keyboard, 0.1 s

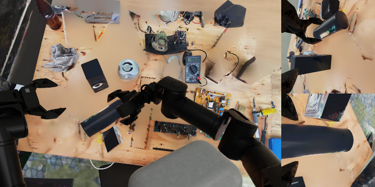R -119 1179 197, -63 76 -16, -52 -26 82, 92. L -290 1010 227, 67 70 25, -40 5 92, 92. Camera 1202, 0 97 23, 100 0 0

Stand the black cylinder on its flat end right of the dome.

R> x40
